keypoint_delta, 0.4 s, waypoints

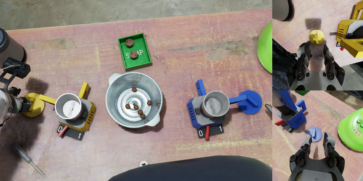R 423 997 188, -66 49 57, 64 -2 77, 39. L -346 977 184, 7 97 23, 93 2 -36, 39. Camera 1082, 0 98 22, 100 0 0

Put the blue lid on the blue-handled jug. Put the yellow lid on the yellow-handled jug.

R475526486504488519504490507 L497527497494498513498499498
